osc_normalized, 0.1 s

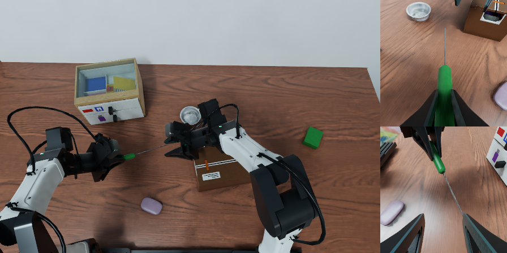R 321 45 138, -10 88 -45, 99 9 -4, 44. L 288 196 125, 35 -69 -63, -88 -48 4, 16. Camera 18 -35 879, 46 1 -89, 2 -100 -1

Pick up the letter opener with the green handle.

[0.010, 0.018, -0.001, 0.007, -0.005, 0.026, 0.03, 0.008, -0.019, 0.001, 0.006, -0.004, -0.026, 1.00]
